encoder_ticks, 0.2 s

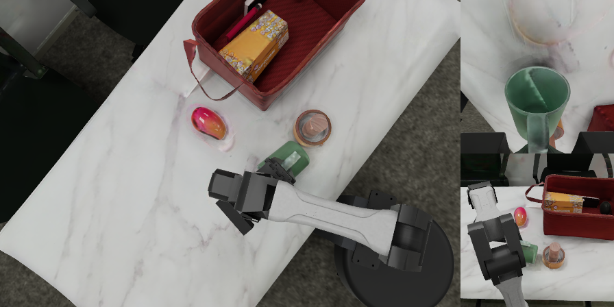R joints 2 107 91 -84 16 -56, 287 -73 127, -16 -29 -94, 86 -51 1, 19. Camera 391 17 944, 3 -10 -99, -95 -31 0
2068,3265,3078,1094,2231,1411,19

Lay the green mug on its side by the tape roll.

2066,3278,3072,1119,2233,1398,0
